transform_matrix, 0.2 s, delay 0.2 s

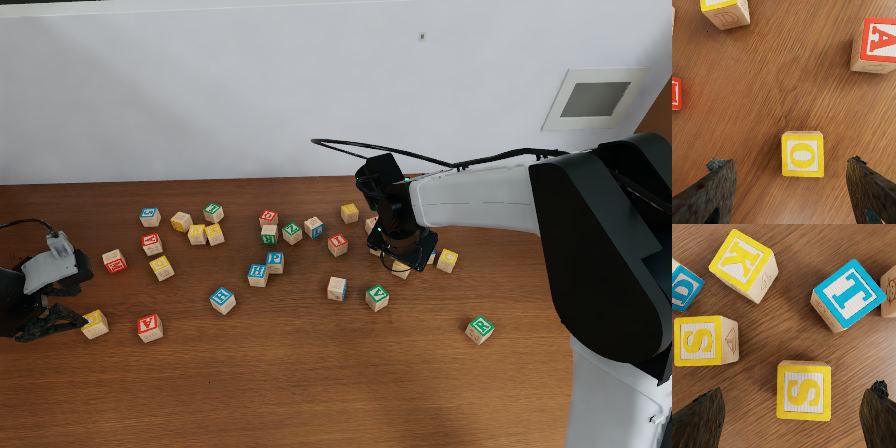R 433 -153 67, 46 -24 -85, -56 -82 -7, 58. L 336 402 68, 31 -36 -88, -87 -48 -11, 63. Camera -6 4 569, 71 -5 -70, -6 -100 1
right matrix: 0.687 -0.562 0.461 0.433 -0.512 -0.824 -0.243 -0.153 0.516 -0.069 -0.854 0.067; gripper: 0.058
left matrix: 0.385 -0.871 0.307 0.336 -0.802 -0.480 -0.356 0.402 0.457 -0.109 -0.883 0.068; gripper: 0.063

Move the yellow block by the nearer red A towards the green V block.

right matrix: 0.685 -0.562 0.463 0.434 -0.509 -0.824 -0.248 -0.154 0.521 -0.066 -0.851 0.067
left matrix: 0.394 -0.877 0.277 0.338 -0.791 -0.476 -0.384 0.397 0.469 -0.068 -0.881 0.054; gripper: 0.062
